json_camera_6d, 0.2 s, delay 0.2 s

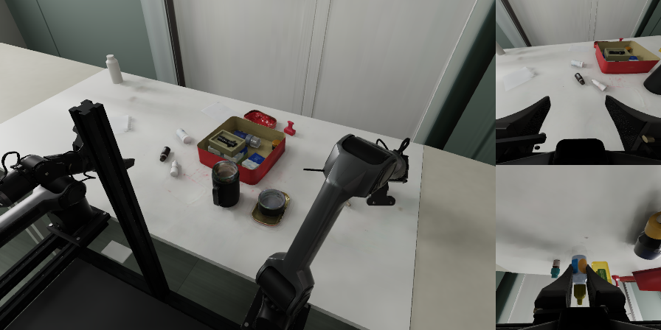R 359 35 959, 1 11 99, -100 0 1, 20. L -382 -28 894, 44 -17 88, 85 38 -35, 100. Camera 703, 0 -74 -67
{"right": {"position": [0.359, 0.035, 0.959], "rotation": [0.001, 0.993, -0.115, -1.000, 0.003, 0.011], "gripper": 0.020}, "left": {"position": [-0.382, -0.028, 0.894], "rotation": [0.278, -0.909, -0.310, 0.854, 0.381, -0.353], "gripper": 0.100}}

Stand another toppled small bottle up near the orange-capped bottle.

{"right": {"position": [0.358, 0.048, 0.966], "rotation": [-0.012, 0.993, -0.116, -1.000, -0.010, 0.016], "gripper": 0.000}, "left": {"position": [-0.382, -0.028, 0.893], "rotation": [0.277, -0.909, -0.311, 0.854, 0.381, -0.354], "gripper": 0.100}}
